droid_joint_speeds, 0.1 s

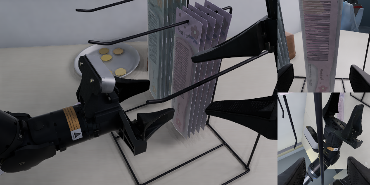R joints 7 51 -38 60 49 29, 195 -107 279, 43 77 -47, -44 -28 -85, 53. L joints -40 111 -37 26 -64 -10, 295 -49 152, 46 -88 -12, -88 -47 0, 73. Camera 5 -34 450, 72 3 -69, 0 -100 -4

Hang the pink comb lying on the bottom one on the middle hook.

[-0.04, -0.02, 0.05, 0.02, 0.04, -0.05, 0.45, 0.09, -0.12, 0.18, 0.05, -0.03, 0.00, 0.26]
